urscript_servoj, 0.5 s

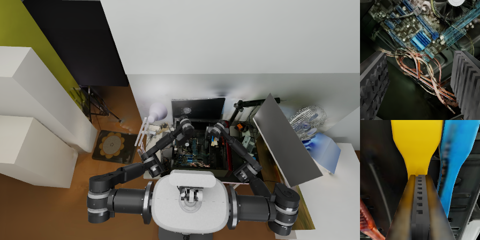R joints 140 -93 41 81 28 -108 53, 549 -192 188, 20 0 -98, 1 100 0, 0. L joints -123 -114 141 -88 -21 125 -113, 448 33 250, -7 -6 -100, 73 -68 -1, 40. Camera -126 30 1492, 52 4 -85, 6 -100 -1
servoj([2.4447, -1.6281, 0.7204, 1.4136, 0.4800, -1.8931, 0.9228]) # right
rq_move(255) # right
servoj([-2.1400, -1.9977, 2.4575, -1.5443, -0.3629, 2.1817, -1.9796]) # left
rq_move(126) # left

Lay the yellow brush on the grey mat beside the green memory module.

servoj([2.4447, -1.6267, 0.7185, 1.4136, 0.4825, -1.8919, 0.9243]) # right
servoj([-2.1591, -1.9871, 2.4525, -1.5300, -0.4080, 2.1327, -2.0793]) # left
rq_move(128) # left
